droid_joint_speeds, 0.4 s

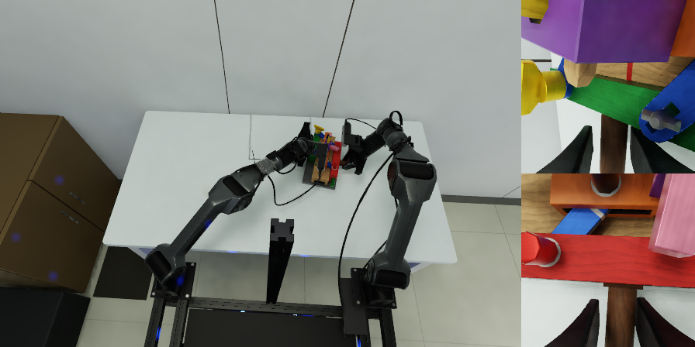R joints -6 125 -91 27 64 -101, 426 -265 48, 0 39 -92, 99 -13 -6, 27. L joints -43 153 -136 28 35 41, 513 -124 55, 66 -28 -70, -71 10 -70, 27. Camera -179 21 1016, 49 3 -87, 4 -100 -1

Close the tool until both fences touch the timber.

[0.01, -0.08, 0.15, 0.06, -0.16, -0.04, 0.74, 0.05, -0.14, 0.36, 0.06, -0.37, -0.06, 0.73]
